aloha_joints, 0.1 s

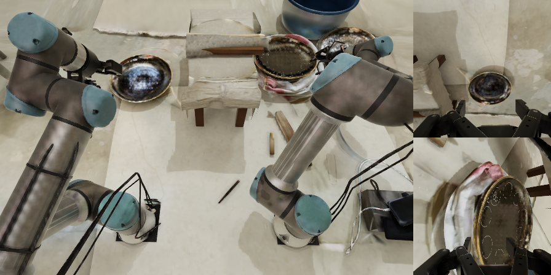R joints 52 -63 93 -129 -52 16, 707 -477 149, 47 42 -78, 61 48 63, 64. L joints 72 -127 112 -104 -82 -17, 374 358 424, 50 -2 -87, 0 100 -3, 88. Camera -175 19 986, 50 2 -87, 2 -100 -1
[1.251, -2.218, 1.951, -1.812, -1.438, -0.291, 1.00, 0.905, -1.091, 1.620, -2.247, -0.902, 0.280, 0.73]

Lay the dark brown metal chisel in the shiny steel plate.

[1.251, -2.218, 1.951, -1.812, -1.438, -0.291, 1.00, 0.905, -1.098, 1.619, -2.245, -0.907, 0.279, 0.74]
